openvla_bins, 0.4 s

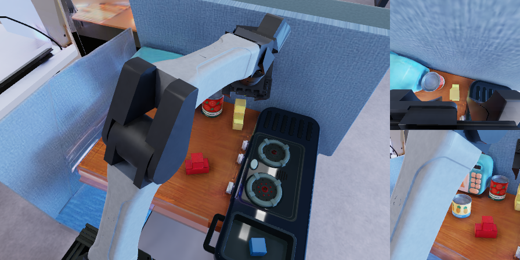R 130 -90 671, 9 -2 100, 99 13 -9, 65. Camera 592, 0 -62 -79

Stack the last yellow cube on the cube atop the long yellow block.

128 129 127 127 128 129 221
